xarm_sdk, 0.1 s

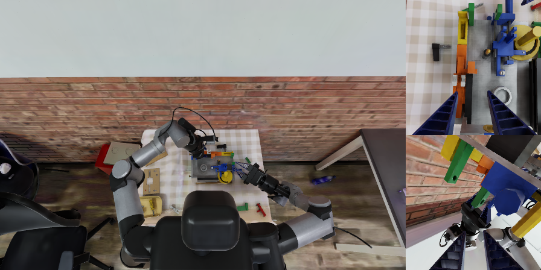R 369 -178 250, 54 84 7, -69 49 -53, 26. L 436 -23 259, 2 -51 -86, -100 -6 1, 42. Camera 25 -4 1296, 45 0 -89, -1 -100 0
right.set_servo_cartesian([369.1, -178.3, 250.0, -82.3, 57.7, -26.5])
right.set_gripper_position(212)
left.set_servo_cartesian([436.4, -23.2, 259.1, 179.1, -30.4, -85.8])
left.set_gripper_position(342)

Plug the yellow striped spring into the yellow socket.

right.set_servo_cartesian([369.0, -178.3, 250.0, -82.3, 57.7, -26.6])
right.set_gripper_position(221)
left.set_servo_cartesian([432.9, 15.2, 284.9, 178.0, -30.3, -79.7])
left.set_gripper_position(345)
